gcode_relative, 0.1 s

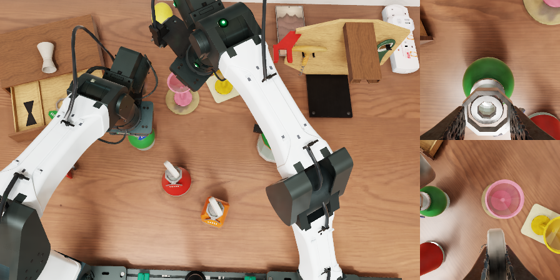R 415 27 219, 22 32 -92, 81 -58 -1, 11. L 336 146 116, 20 0 -98, -1 -100 0, 36. Camera 47 -26 869, 32 1 -95, 3 -100 0

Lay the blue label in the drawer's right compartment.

T1 G91 G1 X0.0 Y0.0 Z0.0 A0.0 B0.0 C0.0 S0.0
T2 G91 G1 X0.0 Y0.1 Z-0.3 A0.0 B0.0 C0.0 S0.0
